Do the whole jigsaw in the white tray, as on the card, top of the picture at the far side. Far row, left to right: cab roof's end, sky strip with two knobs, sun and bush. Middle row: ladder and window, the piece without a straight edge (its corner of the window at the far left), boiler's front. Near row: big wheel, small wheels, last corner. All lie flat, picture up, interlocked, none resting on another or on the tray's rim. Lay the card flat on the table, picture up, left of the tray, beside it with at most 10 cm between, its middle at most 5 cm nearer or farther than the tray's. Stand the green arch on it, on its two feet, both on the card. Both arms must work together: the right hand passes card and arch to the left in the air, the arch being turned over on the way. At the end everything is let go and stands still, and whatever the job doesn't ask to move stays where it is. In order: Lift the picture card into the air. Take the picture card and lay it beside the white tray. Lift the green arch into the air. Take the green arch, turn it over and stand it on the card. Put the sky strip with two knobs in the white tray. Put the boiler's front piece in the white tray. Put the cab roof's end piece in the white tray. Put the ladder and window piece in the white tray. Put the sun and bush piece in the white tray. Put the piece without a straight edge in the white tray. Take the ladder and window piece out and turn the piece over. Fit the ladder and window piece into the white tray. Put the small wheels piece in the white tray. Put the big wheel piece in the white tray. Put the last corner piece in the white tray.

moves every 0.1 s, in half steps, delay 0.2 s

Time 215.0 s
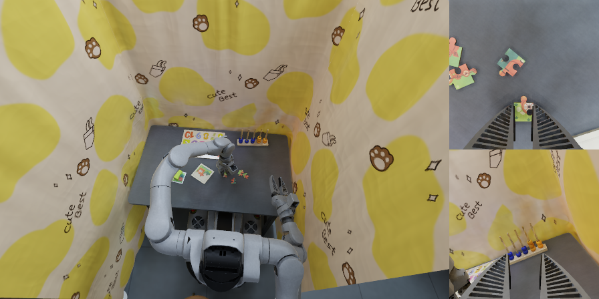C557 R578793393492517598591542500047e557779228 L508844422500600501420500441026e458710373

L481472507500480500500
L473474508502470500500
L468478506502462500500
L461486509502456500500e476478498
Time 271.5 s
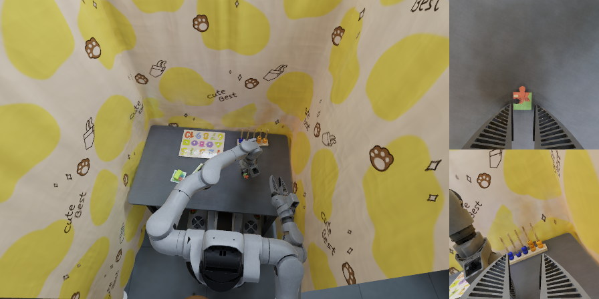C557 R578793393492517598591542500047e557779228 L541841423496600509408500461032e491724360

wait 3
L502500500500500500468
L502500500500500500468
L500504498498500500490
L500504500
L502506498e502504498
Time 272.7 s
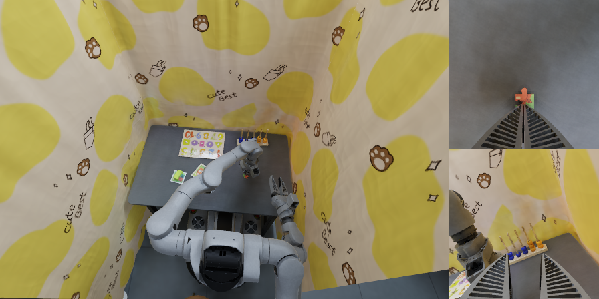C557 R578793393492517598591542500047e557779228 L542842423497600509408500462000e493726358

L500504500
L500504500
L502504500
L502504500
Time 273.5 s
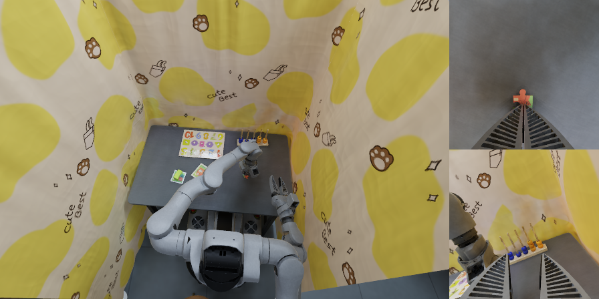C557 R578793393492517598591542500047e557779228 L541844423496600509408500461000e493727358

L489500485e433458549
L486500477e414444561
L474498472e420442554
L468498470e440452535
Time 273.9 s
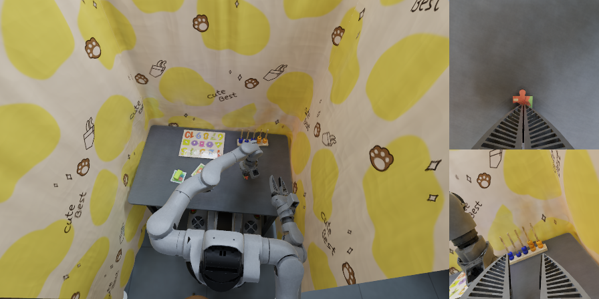C557 R578793393492517598591542500047e557779228 L541844422495600508407499463000e491726360

L470498476
L476500480
L479500482
L483500487
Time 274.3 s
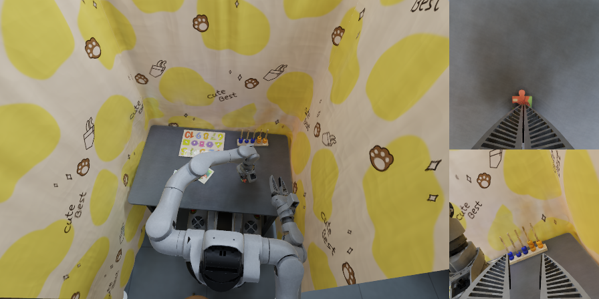C557 R578793393492517598591542500047e557779228 L537844416497600509407500463000e479718367

L487500493e498478500
L494496498e504478496
L494488500
L498486500
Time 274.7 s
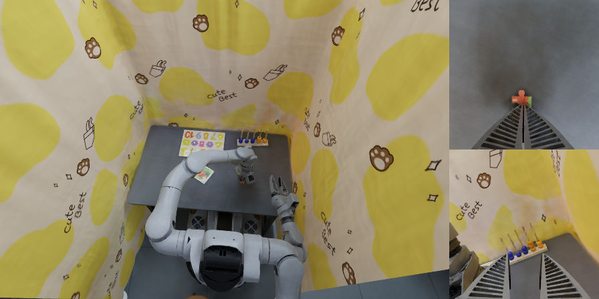C557 R578793393492517598591542500047e557779228 L535844413497600508408500462000e476714369

L498486502
L500492504
L500496502
Le504490498
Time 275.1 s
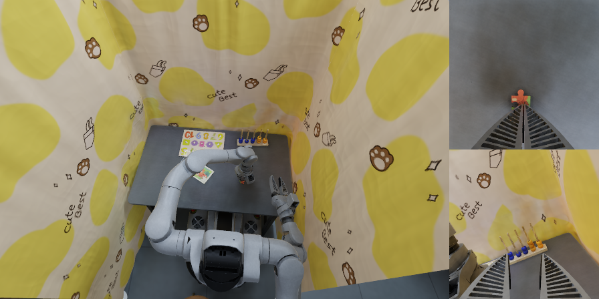C557 R578793393492517598591542500047e557779228 L534842413496600508407500463000e476712368

hold
L502496504
L502496502
hold
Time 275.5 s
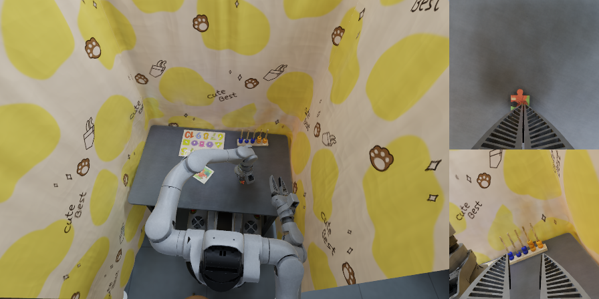C557 R578793393492517598591542500047e557779228 L534842413496600508408499462000e476711368

hold
hold
hold
L504500500496500498532
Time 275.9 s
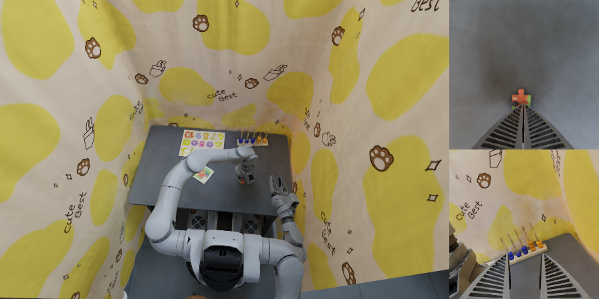C557 R578793393492517598591542500047e557779228 L534842413496600508408500462000e476711368

L506502496492502495532
L507504489488502495521
L505504490488502495500
L505506490492502497500
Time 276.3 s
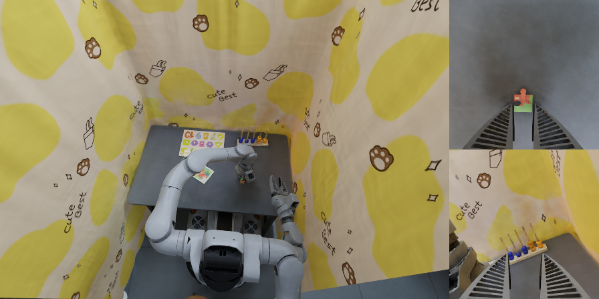C557 R578793393492517598591542500047e557779228 L535841413498600505408500462030e476712368

L501506492e512500495
L500504494e514494493
L504498500
L504498500
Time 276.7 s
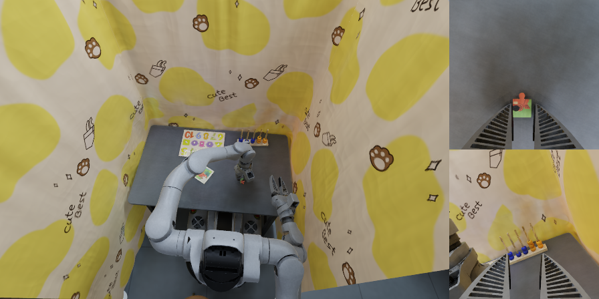C557 R578793393492517598591542500047e557779228 L535843412500600500408500462032e477714368

hold
hold
hold
hold
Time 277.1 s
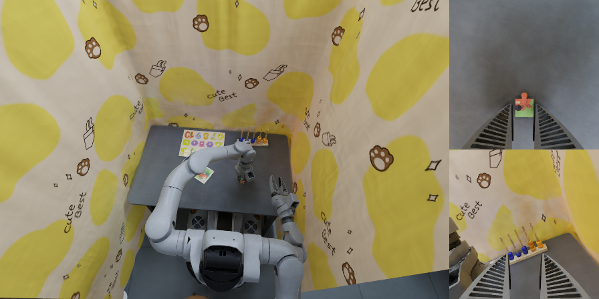C557 R578793393492517598591542500047e557779228 L536842412501600500407501462032e478713367

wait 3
L500504500
L500506500
L500508498500500502500
L500508498
L500508498
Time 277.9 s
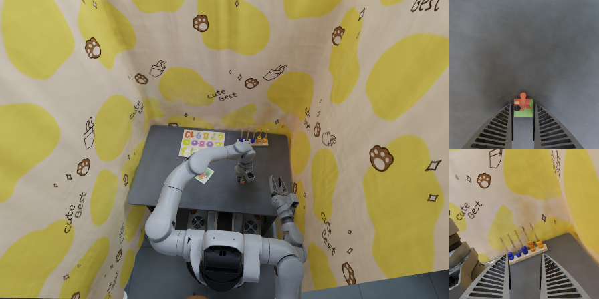C557 R578793393492517598591542500047e557779228 L535843412500600500407500463032e478714367

L498506500
L498504500
L498504500
L498504500
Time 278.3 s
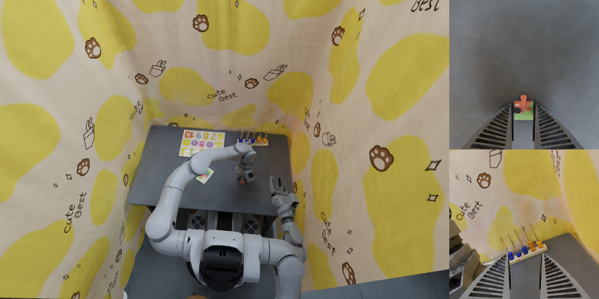C557 R578793393492517598591542500047e557779228 L536844411500600500407500462032e479715367

L500504502
L500504502502500500495
L500504500502500500495
L498502500500500500495e506496496
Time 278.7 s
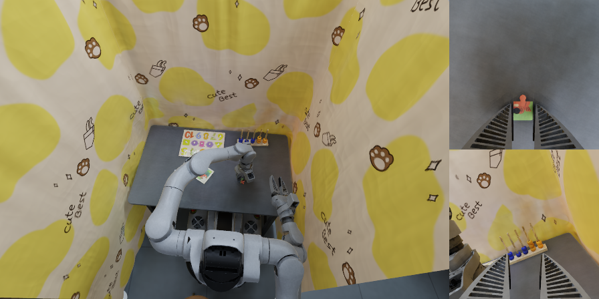C557 R578793393492517598591542500047e557779228 L535844411499600500407499463032e479715367

L496502500500500500495e508496495
L496502500500500502495
L496502498500500502495
L496502498500498500507
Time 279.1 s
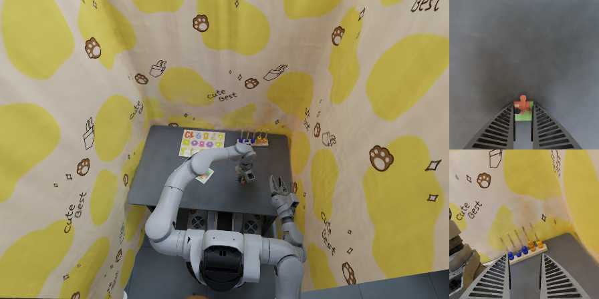C557 R578793393492517598591542500047e557779228 L536844412500600501407500463026e480714367

L496502498
L496502498
L496502498
L496502498
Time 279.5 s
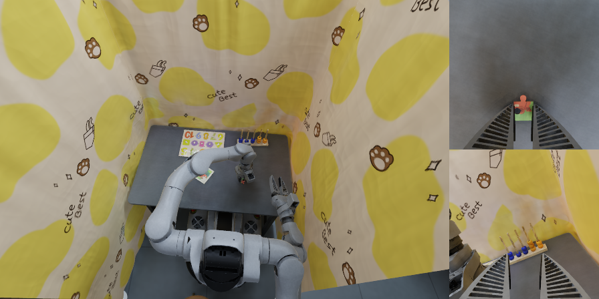C557 R578793393492517598591542500047e557779228 L536844412500600501407500463026e480714366

L496502498
L496502498
L496502498
L496502498
L496502498
L496502498
L496502498
L496502498
L496500498
L496498498
L496492498
L496488500
L496482502500496500500
L494478502500492500500
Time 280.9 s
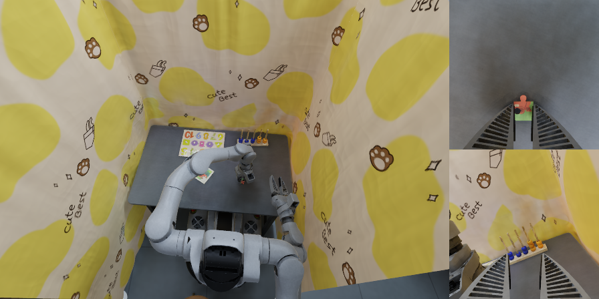C557 R578793393492517598591542500047e557779228 L536844411499600501407500464026e480713367

L490478503500486500500
L484478503500482500500
L478480504500478500500
L476482506500474500500
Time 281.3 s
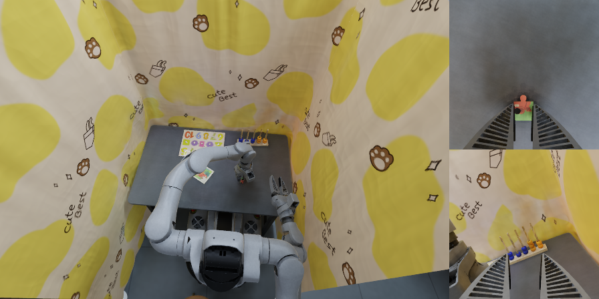C557 R578793393492517598591542500047e557779228 L534841411499600501409499458026e478710367

L472486506500470498500
L468490506500466498500
L462492507500462500500
L460494505502460500500
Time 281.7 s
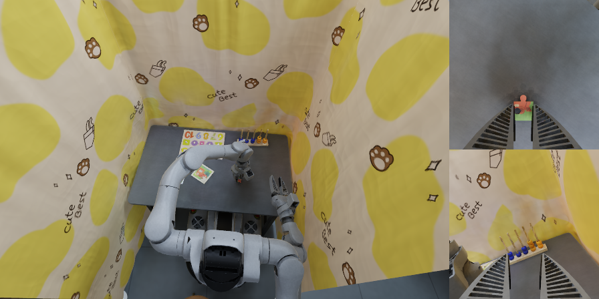C557 R578793393492517598591542500047e557779228 L529839411499600500418499442026e473706368

L458494505502458500500
L454494505500456500500
L450496506500452500500
L448496506500450500500
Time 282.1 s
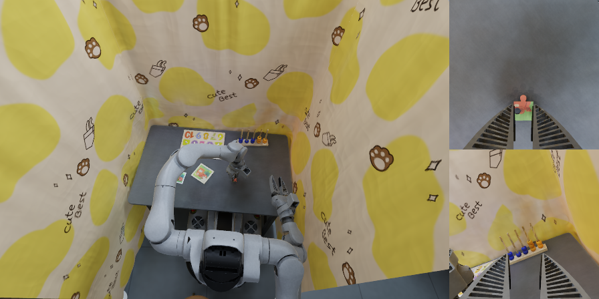C557 R578793393492517598591542500047e557779228 L522838411499600501434500425026e468703370

L446496504500450500500
L446498504500450500500
L442500502500448500500
L442500498500448500500
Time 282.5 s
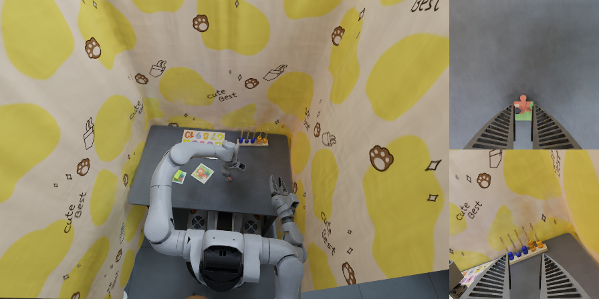C557 R578793393492517598591542500047e557779228 L512838412500600501467500405026e459702371

L440502497498448502500
L438504497498448502500
L440504497498448500500e444528506
L437504495496448500500
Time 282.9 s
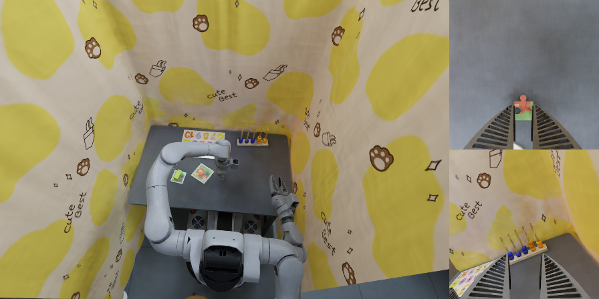C557 R578793393492517598591542500047e557779228 L504837413500600501499501400026e452703372

L437506493496450502500
L439508493496452502500
L441510490496456502500
L443510490496456502500e465506495
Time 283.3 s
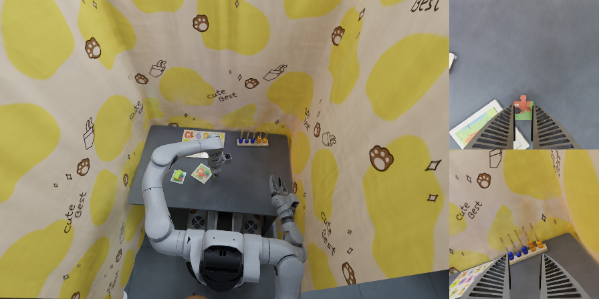C557 R578793393492517598591542500047e557779228 L493836414500600502538501408026e440709373

L452504498498460500500e471492494
L459500509502462500500
L465498511502466500500
L467500509502468500500
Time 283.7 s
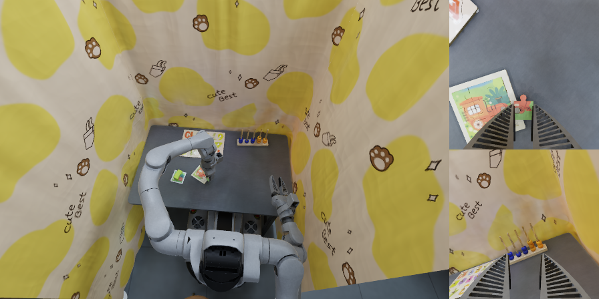C557 R578793393492517598591542500047e557779228 L483839412499600499563500423026e433712372

L472502506502472498500e487476493
L478502506502476498500e492474495
L491492513502482498500
L490498507500486498500
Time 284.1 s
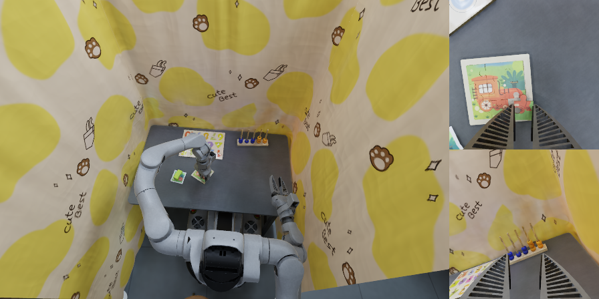C557 R578793393492517598591542500047e557779228 L476841411498600499577501436026e430710371

L492502503500492500500
L496504502500494500500
hold
L502504498
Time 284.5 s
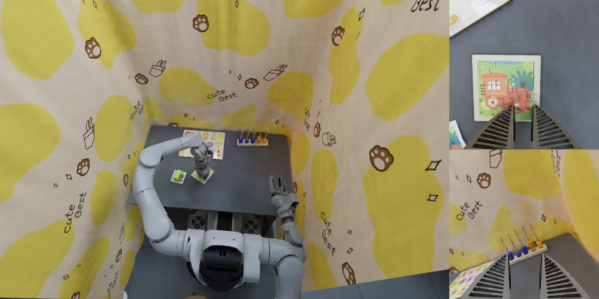C557 R578793393492517598591542500047e557779228 L474841413499600500583501444026e429708371

L502504496e506488500
L502504496e508486499
L508492503
L508494501
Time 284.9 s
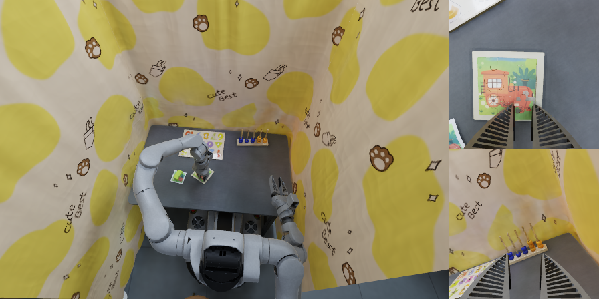C557 R578793393492517598591542500047e557779228 L473842413498600499584501445026e429708371

L506496498
L504498498
hold
hold
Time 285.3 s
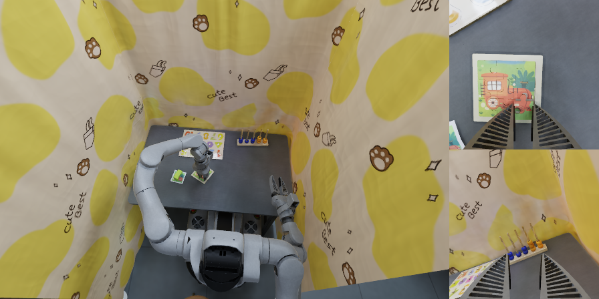C557 R578793393492517598591542500047e557779228 L474842413499600500584501445026e430707371

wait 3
L500502500
L502504500
L500504500
L500506498
L500506498
L500506498e506494500
L500504498e506492500
L504496504
hold
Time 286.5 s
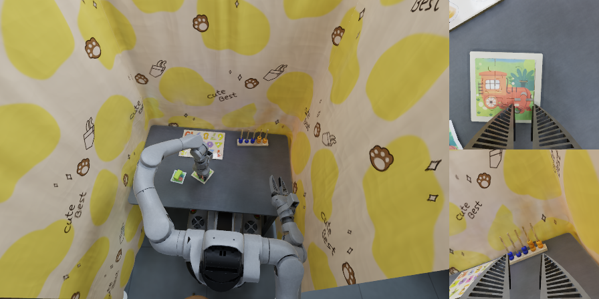C557 R578793393492517598591542500047e557779228 L474843413499600499584500446026e431707371

hold
hold
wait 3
L500500500500500500514
L500500500500500500506
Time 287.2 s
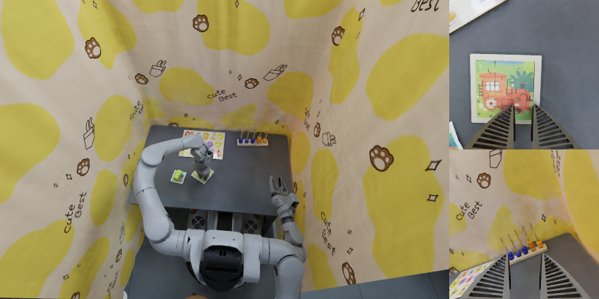C557 R578793393492517598591542500047e557779228 L474842413499600500584501445026e431707371

hold
hold
hold
hold
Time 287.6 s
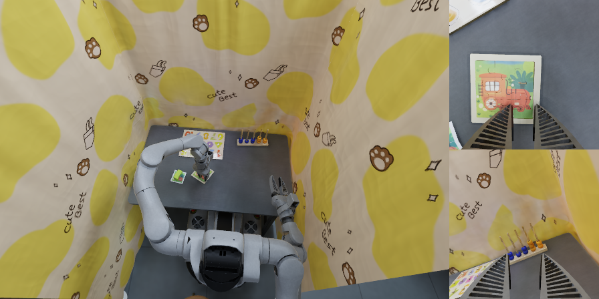C557 R578793393492517598591542500047e557779228 L474842413499600500584501445032e431707371

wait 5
L500492500500500500540
L500484500500500500540
L492468503500500500534
L484456501500500500516
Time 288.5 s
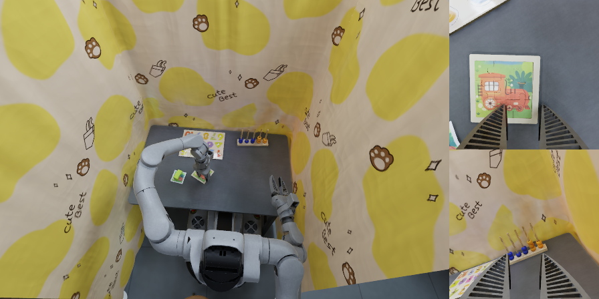C557 R578793393492517598591542500047e557779228 L475842413500600500584500445050e431706371

L474446504500500502507
L470440504
L468442504
L466446505
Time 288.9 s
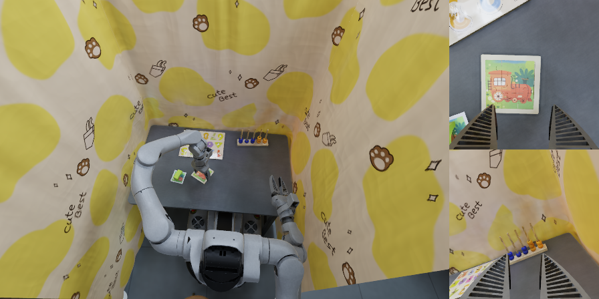C557 R578793393492517598591542500047e557779228 L473834413500600500584500446083e429702370

L472460502
L480472501e495470488
L488486499e499478492
L496490506
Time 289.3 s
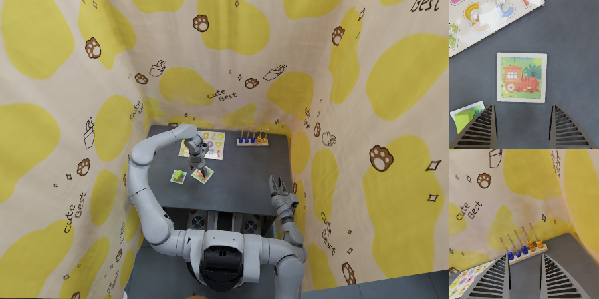C557 R578793393492517598591542500047e557779228 L467824413499600499584500446083e425695367

L498498504
L498500504
L498498506
L496498506
L496500504
hold
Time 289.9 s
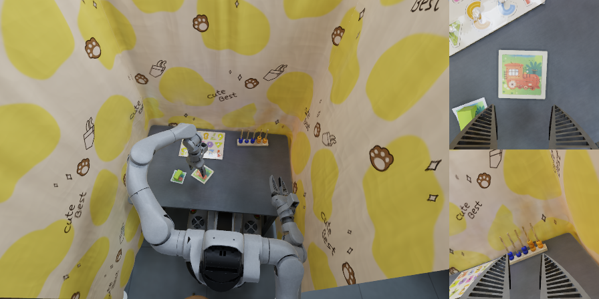C557 R578793393492517598591542500047e557779228 L467822413499600499584500446083e426693366

hold
hold
hold
hold
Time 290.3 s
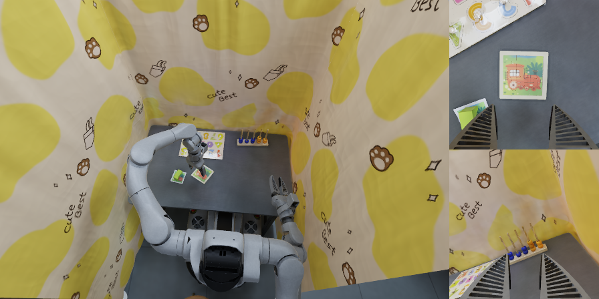C557 R578793393492517598591542500047e557779228 L467822414499600500584501445083e426693366

hold
hold
hold
hold
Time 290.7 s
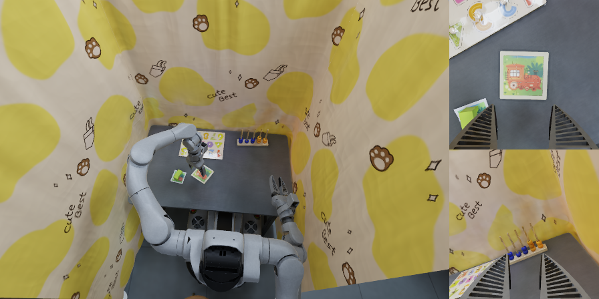C557 R578793393492517598591542500047e557779228 L467822414499600500584501445083e426693366

hold
hold
hold
hold
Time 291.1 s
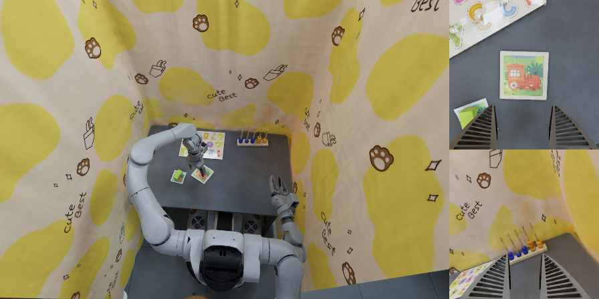C557 R578793393492517598591542500047e557779228 L467822414499600500584501445083e426693366

done
